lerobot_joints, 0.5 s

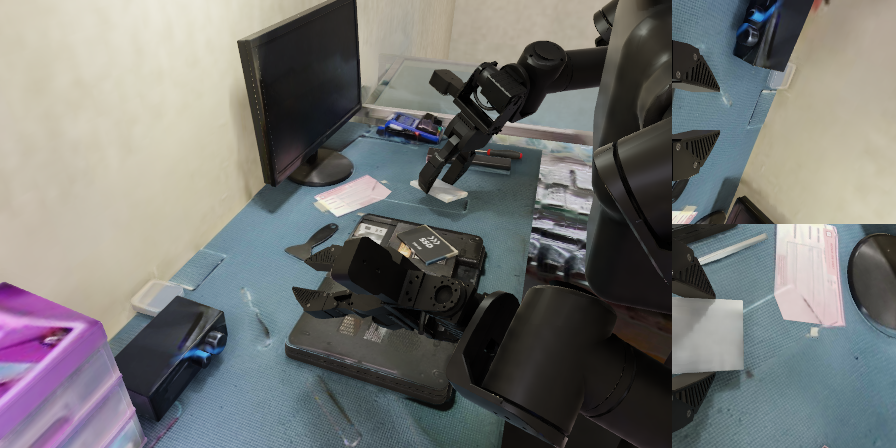R joints 43 -57 -17 -145 -117 16 -71, 289 -310 53, 37 -3 -93, -49 -86 -17, 70. L joints 36 2 16 -156 51 54 9, 369 162 147, 84 -32 -44, -6 -86 50, 37. Camera 144 630 604, 30 -76 -58, -93 -37 0
{"right_j1.pos": 43.5, "right_j2.pos": -57.3, "right_j3.pos": -17.1, "right_j4.pos": -144.8, "right_j5.pos": -117.1, "right_j6.pos": 16.2, "right_j7.pos": -71.0, "right_grip.pos": 65, "left_j1.pos": 36.3, "left_j2.pos": 2.4, "left_j3.pos": 16.1, "left_j4.pos": -155.5, "left_j5.pos": 51.2, "left_j6.pos": 54.1, "left_j7.pos": 9.0, "left_grip.pos": 34}

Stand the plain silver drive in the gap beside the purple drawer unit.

{"right_j1.pos": 25.0, "right_j2.pos": -61.1, "right_j3.pos": -3.4, "right_j4.pos": -144.0, "right_j5.pos": -126.7, "right_j6.pos": 12.9, "right_j7.pos": -57.4, "right_grip.pos": 53, "left_j1.pos": 36.3, "left_j2.pos": 2.4, "left_j3.pos": 16.1, "left_j4.pos": -155.5, "left_j5.pos": 51.2, "left_j6.pos": 54.1, "left_j7.pos": 9.0, "left_grip.pos": 33}
